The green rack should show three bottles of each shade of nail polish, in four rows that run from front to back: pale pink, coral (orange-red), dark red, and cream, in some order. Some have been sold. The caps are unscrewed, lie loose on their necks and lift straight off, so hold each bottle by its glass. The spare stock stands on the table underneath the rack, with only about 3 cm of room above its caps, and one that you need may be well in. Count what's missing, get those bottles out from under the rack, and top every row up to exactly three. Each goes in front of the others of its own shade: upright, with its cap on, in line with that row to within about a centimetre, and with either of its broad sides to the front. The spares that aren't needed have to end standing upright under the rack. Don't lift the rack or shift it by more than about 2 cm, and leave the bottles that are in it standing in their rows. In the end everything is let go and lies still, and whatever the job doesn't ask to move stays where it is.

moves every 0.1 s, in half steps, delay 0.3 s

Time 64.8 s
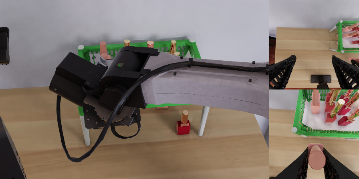C545 R487641374491580559599501514032 L429614379499588547600497508094

R470498573502492499500
R465504578504492501500
R460508564503492503500
R461524568505494503500
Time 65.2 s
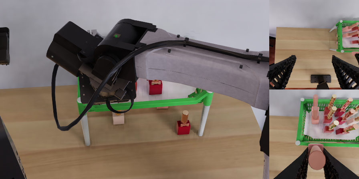C545 R486636383492580559599500513032 L429614378499588547600497508094

R468536566505494503500
R472538559505496503500
R474550545505498503500
R474558528503498503500
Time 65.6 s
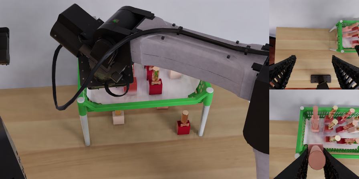C545 R485637394491580560599502512032 L429614378499588547600497508094

R475562518
R480562513
R484558512
R487556509
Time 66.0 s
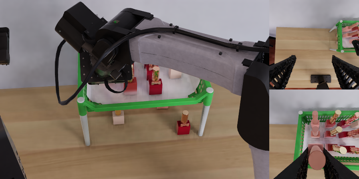C545 R484640399490578561599504511032 L429614378499588547600497508094

R488550507
R488542507
R493536504501498498500
R498530501499500496500
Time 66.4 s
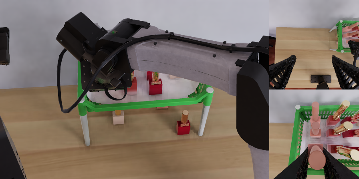C545 R484646399490579561599504511032 L429614378499588547600497508094

R498526499
R498524501
R498524501
R498526501
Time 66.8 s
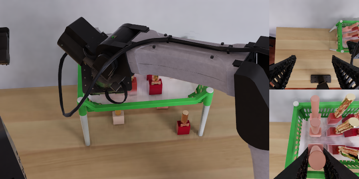C545 R484648399491579561599503511032 L429614378499588547600497508094

R498526501
R498524501
R498522501
R495518503
R495514503
R495508503
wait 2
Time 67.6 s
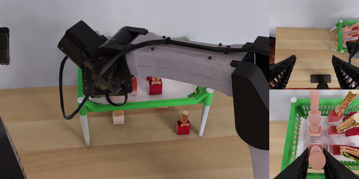C545 R484650399492580560599502511032 L429614378499588547600497508094

hold
hold
hold
R502498501500500500514
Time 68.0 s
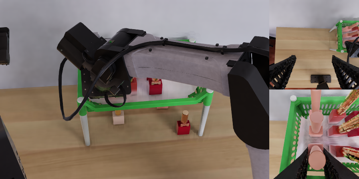C545 R484651399492580560599502511032 L429614378499588547600497508094

R502498501500500500514
R502500501500500500510
hold
hold
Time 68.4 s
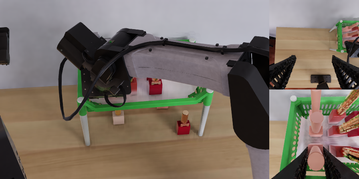C545 R484651399492579560599502511040 L429614378499588547600497508094

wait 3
R501496496
R501494496
R502484492
R503476488502498499500
R505460481
R507446473
R509426457504498499500
R512404447510500503500
R515388434524506511500
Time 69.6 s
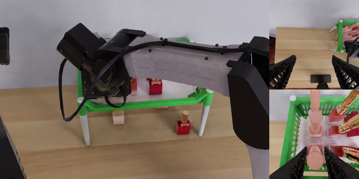C545 R484651399493579560599501511045 L429614378499588547600497508094

R520380425537514518500
R525412422545518524500
R530452427545520524500
R526494447543520524500
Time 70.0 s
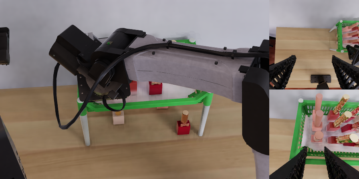C545 R483643391492576565599499513045 L429614378499588547600497508094

R514510462543518526500
R508524477539514525500
R502528484536510522500
R498510493529508522500
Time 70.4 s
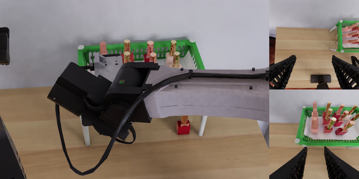C545 R487641377491561578599501511045 L429614378499588547600497508094

R495510495528506520500
R495518495529504516500
R500534494528502512500
R499542496527502509500
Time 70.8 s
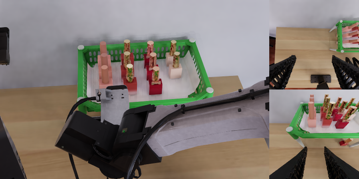C545 R489651374491549587600501509045 L429614378499588547600497508094

R496542499525502509500
R494538498525502509500
R494532498523502508500
R494528498521502508500
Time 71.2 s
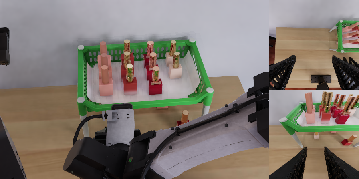C545 R491659372490539592600503509045 L429614378499588547600497508094

R497522505519502507500
R499518510519504507500
R498514514517504505500
R498510516517504505500
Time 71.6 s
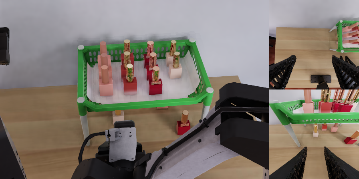C545 R491667372491530595600502509045 L429614378499588547600497508094

R498506516515502504500
R499504518514502504500
R500500523514502504500
R497500526514502504500
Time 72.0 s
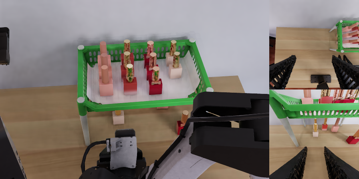C545 R491671373490523597600502509045 L429614378499588547600497508094

R493500527512498503500
R487500527509494504500
R479490532512494509500
R469482533513494512500
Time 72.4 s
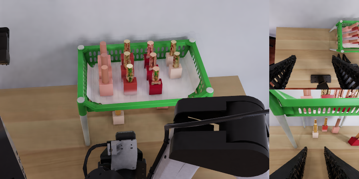C545 R492674376490517598600501510045 L429614378499588547600497508094

R469488537512492509500
R471488540512492509500
R470490544510490509500
R470494544509490506500
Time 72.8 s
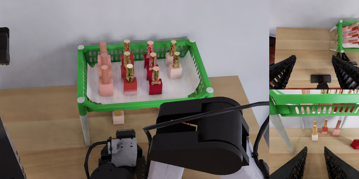C545 R492674380491511599600501509045 L429614378499588547600497508094

R468494541507490506500
R469494539505490505500
R469494539505490505500
R471494540503490503500
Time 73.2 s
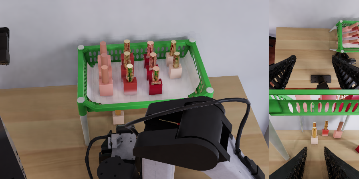C545 R491675386492507599600501508045 L429614378499588547600497508094

R471496538503490503500
R472496534503488503500
R472498528503488503500
R478502521501490502500
